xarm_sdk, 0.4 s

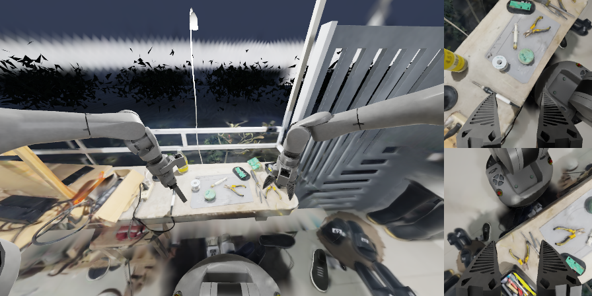R 458 -249 133, 0 0 -100, 50 86 0, 118. L 460 247 132, 12 -17 -98, -78 -62 1, 119. Base. Camera 45 27 666, 84 1 -54, 1 -100 0
right.set_servo_cartesian([458.0, -249.1, 132.6, 179.9, 0.0, 149.9])
right.set_gripper_position(833)
left.set_servo_cartesian([459.6, 247.4, 132.2, 179.7, -12.0, -51.6])
left.set_gripper_position(842)
base.move(0.0, 0.0, 0.0)

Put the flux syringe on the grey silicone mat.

right.set_servo_cartesian([457.8, -249.0, 132.6, 179.8, 0.0, 149.9])
right.set_gripper_position(850)
left.set_servo_cartesian([459.4, 248.8, 133.8, 179.7, -12.1, -51.6])
left.set_gripper_position(850)
